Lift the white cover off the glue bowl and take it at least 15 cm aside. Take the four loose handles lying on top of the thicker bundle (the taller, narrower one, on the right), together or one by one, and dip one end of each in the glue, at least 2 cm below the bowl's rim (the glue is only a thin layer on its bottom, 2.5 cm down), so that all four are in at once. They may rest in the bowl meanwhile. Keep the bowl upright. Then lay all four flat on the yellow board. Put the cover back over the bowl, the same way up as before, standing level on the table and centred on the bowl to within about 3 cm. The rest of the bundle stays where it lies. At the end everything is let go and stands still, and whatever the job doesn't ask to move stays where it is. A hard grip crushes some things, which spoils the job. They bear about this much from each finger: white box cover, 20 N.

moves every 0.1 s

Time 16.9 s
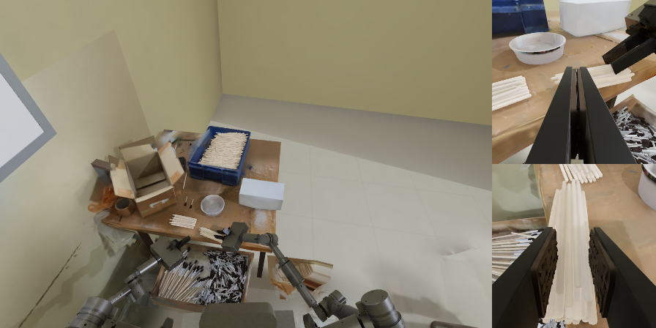C545 R463799410420549534540501592021e581771313 L431784397564526573575500434000e332745268

R500500499500500500495
R500500499500500500495
R500497500500500500506
R500494500
R501486504499501499500
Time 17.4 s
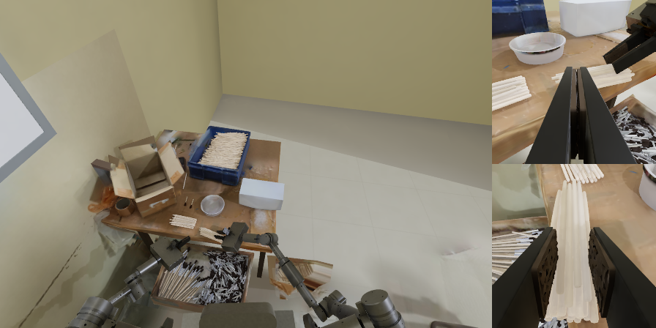C545 R464798410420551533540502592021e580770314 L431784397564526573575500434000e332745268

R501479507499503499500
R504479521497508496500
R507484533495512492500
R508485543495515490500
R508486547494517490500
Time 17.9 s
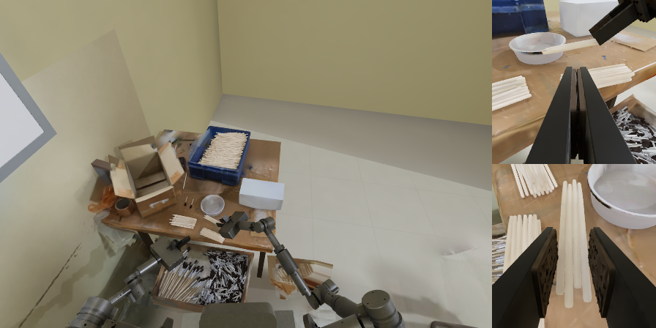C545 R467790426436563544559503581021e573764324 L431784397564526573575500434000e332745268

R508487546493517489500
R507487544493516489500
R504488532496511493500
R502491520498507496500
R501496509499503498500
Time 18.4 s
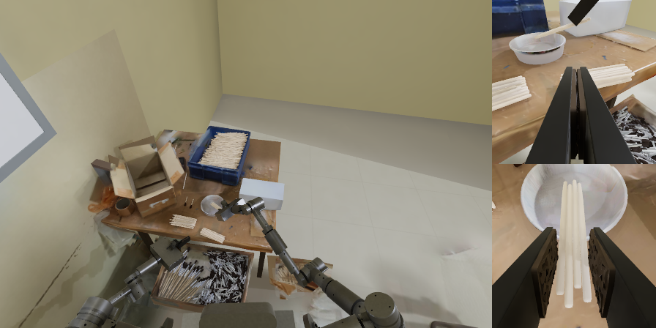C545 R469785442456575549575501566021e562751339 L431784397564526573575500434000e332745268

R501499502
hold
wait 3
R498504501
R497508502
R496514504
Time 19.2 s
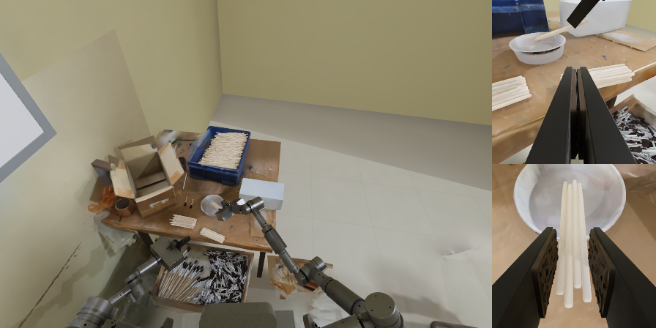C545 R469788444456575550576501566021e562750339 L431784397564526573575500434000e332745268

R494519505
R495516504
R497512502
R499509501500500500514
R500506500500500500505
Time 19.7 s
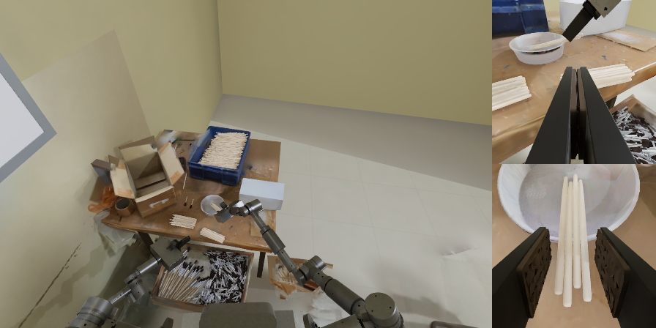C545 R467794445456575550576501566030e561750340 L431784397564526573575500434000e332745268

R500505500500500500495
R499504500
R500503500
R500502500
hold
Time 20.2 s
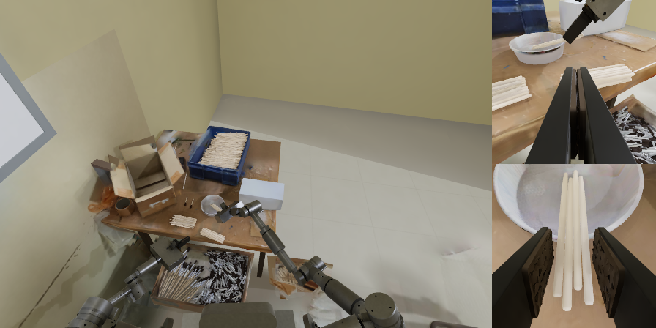C545 R467796445456575550576501565027e561750339 L431784397564526573575500434000e332745268

hold
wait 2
R500500500500500500495
R500500500500500500495
R500500500500500500492
R500500500500500500492
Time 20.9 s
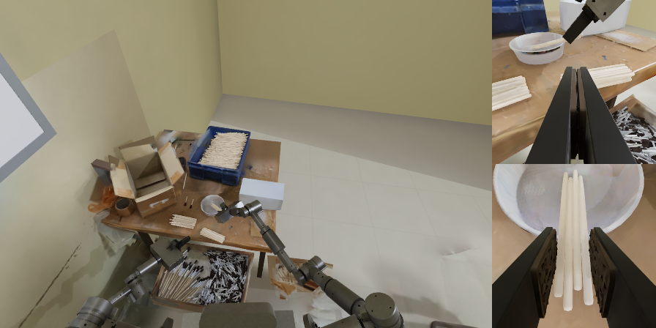C545 R467796445456575550576501565021e561750339 L431784397564526573575500434000e332745268

R500500500500500500492
R500500500500500500495
R500500500500500500495
R501496499501500501506
R502493498502500502500
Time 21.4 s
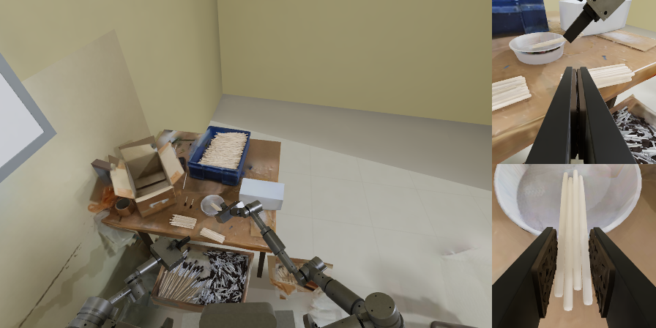C545 R467795445455574551576501565021e562751338 L431784397564526573575500434000e332745268

R504486496505500504500
R506479494507500505500
R517484490506503505500
R527490488505505504500
R540501486503507502500
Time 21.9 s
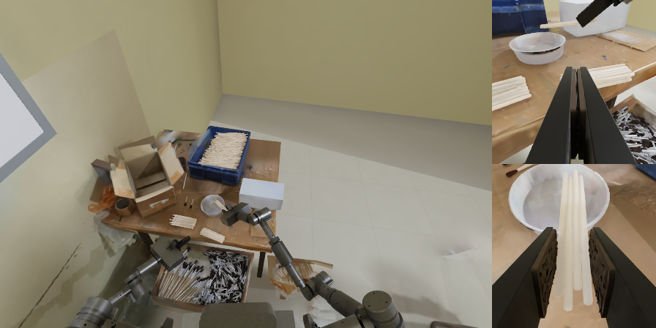C545 R476787441452564560579500562021e569761326 L431784397564526573575500434000e332745268

R550507484502509502500
R553510483502509502500
R554511483502510501500
R554511483502510501500
R554509484503510501500
